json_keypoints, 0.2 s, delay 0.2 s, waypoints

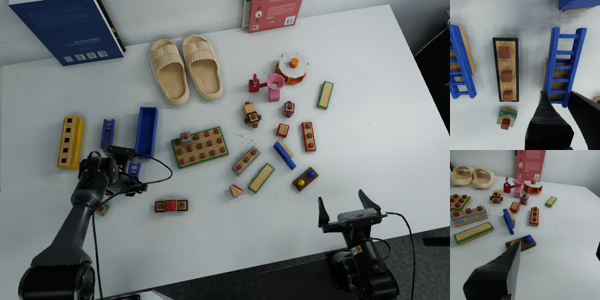R 172 -310 122, 92 -7 -38, -3 -99 11, 100. L 325 253 43, -1 0 -100, -35 -94 0, 30. Camera 118 13 930, 29 -6 -96, -19 -98 0
{"right": {"points": [61.6, -302.0, 166.9, 174.0, -250.6, 114.8, 170.9, -369.6, 128.5]}, "left": {"points": [325.6, 252.3, 162.8, 316.1, 229.3, 42.8, 333.5, 276.5, 42.9]}}

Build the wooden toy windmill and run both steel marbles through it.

{"right": {"points": [61.6, -302.1, 166.9, 174.0, -250.6, 114.9, 170.9, -369.6, 128.5]}, "left": {"points": [324.6, 252.7, 181.0, 318.4, 235.3, 61.0, 331.4, 270.8, 61.1]}}
